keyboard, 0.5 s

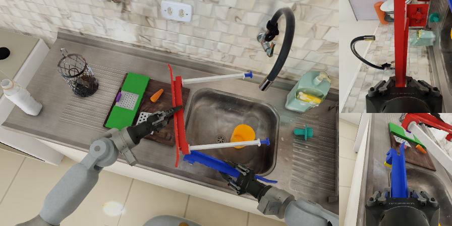R 192 817 157, -54 60 59, 35 -48 80, 38. L 36 697 330, 87 -12 48, 13 99 3, 22. Camera 1025, 0 91 41, 100 0 0

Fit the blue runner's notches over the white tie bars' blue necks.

R> d60 r17 w13 k2 e7 j2 x38 L> x22
